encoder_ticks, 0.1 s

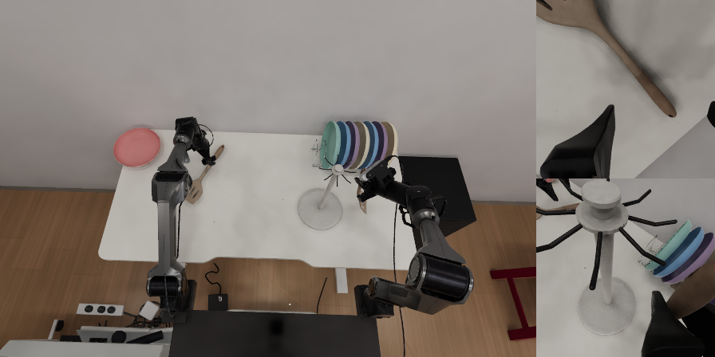R joints -15 78 -41 67 39 -108, 343 -265 278, 62 40 -67, 64 -76 14, 20. L joints 2 149 -129 -9 65 -112, 539 284 83, 13 -16 -98, 90 43 5, 99. Camera -113 41 1141, 46 -1 -89, 3 -100 2
1877,2939,1577,2806,2487,824,20,2066,3746,581,1945,2789,777,99

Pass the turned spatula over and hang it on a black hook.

1903,2933,1599,2841,2454,820,0,2066,3746,581,1945,2789,777,100
